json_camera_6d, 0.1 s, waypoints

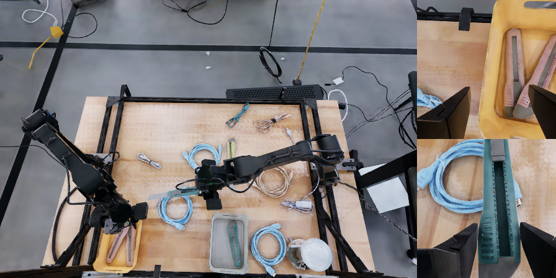R -31 191 948, -58 41 70, -14 -90 41, 35. L -273 298 850, 16 79 60, -98 17 4, 47. Camera 1033, 0 -41 -91
{"right": {"position": [-0.031, 0.191, 0.948], "rotation": [-0.803, -0.137, -0.580, -0.142, -0.902, 0.409], "gripper": 0.035}, "left": {"position": [-0.273, 0.298, 0.850], "rotation": [0.073, 0.594, -0.801, -0.985, 0.170, 0.037], "gripper": 0.047}}

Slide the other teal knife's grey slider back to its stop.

{"right": {"position": [-0.030, 0.199, 0.936], "rotation": [-0.791, -0.083, -0.606, -0.209, -0.894, 0.396], "gripper": 0.000}, "left": {"position": [-0.262, 0.296, 0.849], "rotation": [0.196, 0.542, -0.817, -0.942, 0.336, -0.003], "gripper": 0.048}}
